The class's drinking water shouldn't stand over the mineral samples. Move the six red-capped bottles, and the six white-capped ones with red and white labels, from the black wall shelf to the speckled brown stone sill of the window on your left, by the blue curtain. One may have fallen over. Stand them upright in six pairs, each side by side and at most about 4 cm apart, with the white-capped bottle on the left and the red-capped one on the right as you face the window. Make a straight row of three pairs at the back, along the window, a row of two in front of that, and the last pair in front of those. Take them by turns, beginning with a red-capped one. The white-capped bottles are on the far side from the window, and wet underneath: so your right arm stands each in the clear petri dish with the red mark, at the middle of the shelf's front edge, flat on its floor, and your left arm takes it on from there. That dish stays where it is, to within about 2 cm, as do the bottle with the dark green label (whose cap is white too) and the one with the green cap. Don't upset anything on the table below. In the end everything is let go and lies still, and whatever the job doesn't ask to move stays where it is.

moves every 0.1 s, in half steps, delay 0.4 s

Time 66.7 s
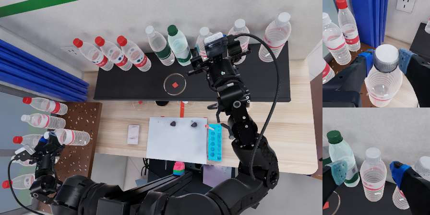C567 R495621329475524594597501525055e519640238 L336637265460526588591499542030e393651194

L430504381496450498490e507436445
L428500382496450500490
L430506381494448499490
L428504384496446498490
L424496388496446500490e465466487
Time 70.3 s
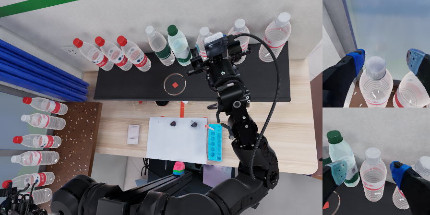C567 R495621329475524594597501525055e519640238 L277640199402522497497500600055e377628181

L560522619499520488500
L559516630501522488500e484526525
L558510638501524490500e475542540
L557508634503520490500
L559508634503520490500
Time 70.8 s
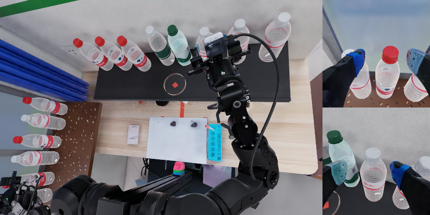C567 R495621329475524594597501525055e519640238 L289634215402521506506501600055e380627178

L563506633505520490500
L565506633503522490500
L569504633501528490500
L573502632499532488500
L577500628499538490500e486512573
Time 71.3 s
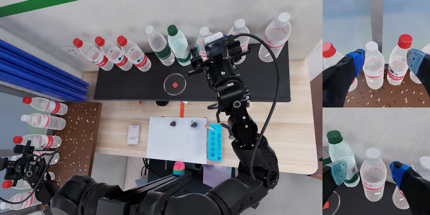C567 R495621329475524594597501525055e519640238 L302631248405522523524502597055e374638191

L583500626499542490500e490508567
L588504621497548490500
L592500621495552492500
L594502617495556492500e505508560
L596502612495560492500e511510563
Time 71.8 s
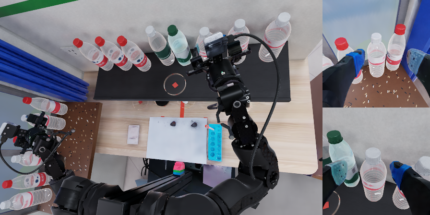C567 R495621329475524594597501525055e519640238 L318626280414522546548500588055e369644211

L599506608495560490500
L599508606493560493500
L599506608494560495500
L597506608492558495500
L591510601492548495500
